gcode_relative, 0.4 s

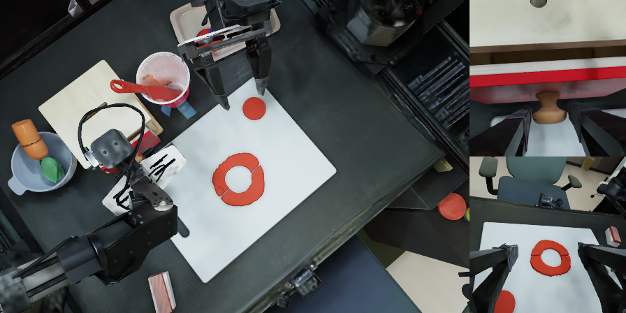R 11 -108 179, -86 30 -41, 19 94 29, 62. L 66 108 60, 65 0 -76, 1 -100 1, 24. Camera -110 11 693, 10 -9 -99, -63 -78 0

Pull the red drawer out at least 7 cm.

T1 G91 G1 X0.0 Y0.0 Z0.0 A0.0 B0.0 C0.0 S62.4
T2 G91 G1 X-35.9 Y-0.2 Z0.0 A0.0 B0.0 C0.0 S0.0
